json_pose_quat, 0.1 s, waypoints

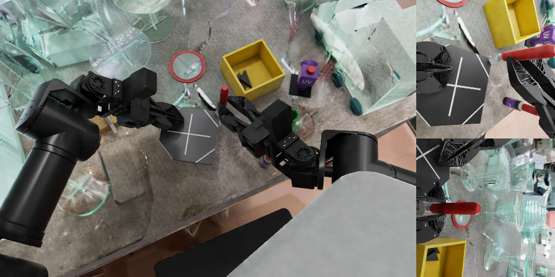R 445 -102 127, 88 23 -42, 25 -97 0, 18. L 463 10 79, -22 -65 -73, -94 33 -1, 0. Camera 171 56 836, 28 -12 -95, -38 -92 0
{"right": {"position": [0.445, -0.102, 0.127], "rotation": [0.071, -0.835, -0.107, -0.535], "gripper": 0.018}, "left": {"position": [0.463, 0.010, 0.079], "rotation": [0.296, 0.535, -0.761, 0.216], "gripper": 0.000}}

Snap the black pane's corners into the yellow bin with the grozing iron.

{"right": {"position": [0.445, -0.096, 0.127], "rotation": [0.073, -0.832, -0.114, -0.539], "gripper": 0.000}, "left": {"position": [0.462, 0.015, 0.073], "rotation": [0.295, 0.541, -0.758, 0.212]}}
